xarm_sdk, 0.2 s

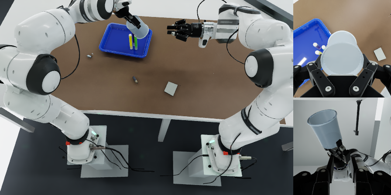R 492 -52 309, -6 100 1, -100 -6 0, 30. L 524 135 304, 22 -44 -87, -70 -69 17, 83. Camera -293 27 1073, 44 2 -90, 6 -100 1
right.set_servo_cartesian([492.0, -52.3, 309.1, -31.6, 89.5, 61.9])
right.set_gripper_position(295)
left.set_servo_cartesian([524.0, 135.4, 304.0, 169.2, -27.4, -40.6])
left.set_gripper_position(806)

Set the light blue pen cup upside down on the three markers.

right.set_servo_cartesian([488.8, -54.8, 308.9, -19.8, 89.7, 73.9])
left.set_servo_cartesian([567.4, 145.6, 281.2, 175.3, -8.7, -32.6])
left.set_gripper_position(415)
